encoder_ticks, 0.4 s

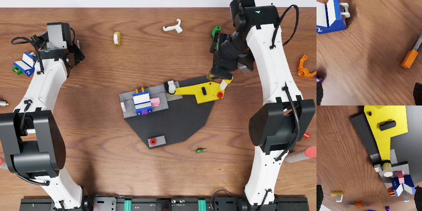R joints 6 127 125 -84 -20 105, 432 -147 166, 3 34 -94, -99 14 2, 94. L joints 5 112 83 -33 -21 -32, 465 355 115, 42 40 -81, 67 -74 -2, 92. Camera 41 24 908, 32 0 -95, 0 -100 0
2119,3488,3465,1089,1819,3243,94,2110,3318,2989,1675,1810,1688,92

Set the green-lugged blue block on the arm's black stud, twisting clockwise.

2110,3476,3479,1088,1810,3247,95,2197,3405,3066,1667,1847,1701,93
